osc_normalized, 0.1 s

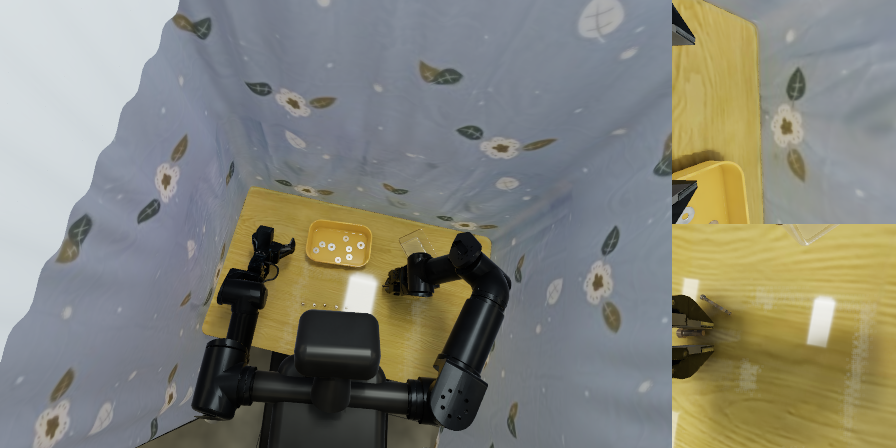R 333 -194 17, -2 17 -99, -100 -4 1, 16. L 458 219 161, 80 -15 -58, -18 -98 1, 107. Camera 64 6 1420, 34 1 -94, 8 -100 2

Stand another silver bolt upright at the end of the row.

[0.000, 0.000, 0.000, 0.000, 0.000, 0.000, 0.70, 0.000, 0.000, 0.000, 0.000, 0.000, 0.000, -1.00]
